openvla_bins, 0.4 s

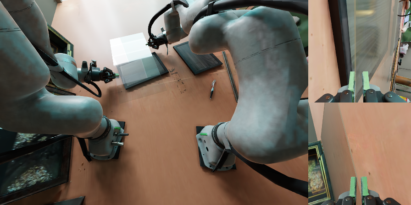R -57 -508 836, -85 -2 53, 46 47 75, 11. L -274 -197 702, 85 -13 52, 37 -54 -75, 14. Camera 600, -3 -41 -91

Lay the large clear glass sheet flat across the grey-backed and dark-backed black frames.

145 115 112 136 97 142 0 143 115 111 142 158 114 0
